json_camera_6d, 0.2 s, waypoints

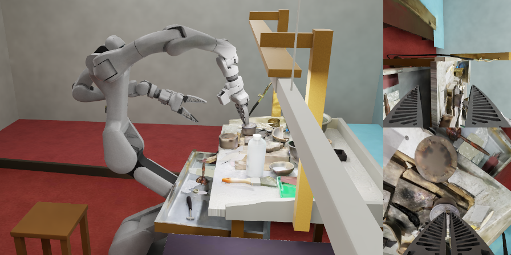R 267 -28 1934, 33 83 46, -41 -31 86, 7. L 49 -87 2132, 92 39 1, 37 -86 -37, 112. Camera 938, 0 -94 -34
{"right": {"position": [0.267, -0.028, 1.934], "rotation": [-0.850, 0.468, -0.240, -0.414, -0.312, 0.855], "gripper": 0.007}, "left": {"position": [0.049, -0.087, 2.132], "rotation": [0.132, -0.342, 0.930, 0.366, -0.855, -0.367], "gripper": 0.112}}

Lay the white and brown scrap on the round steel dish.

{"right": {"position": [0.268, -0.028, 1.935], "rotation": [-0.850, 0.469, -0.240, -0.413, -0.312, 0.855], "gripper": 0.015}, "left": {"position": [0.092, -0.088, 2.117], "rotation": [0.301, -0.389, 0.871, 0.364, -0.797, -0.482], "gripper": 0.090}}
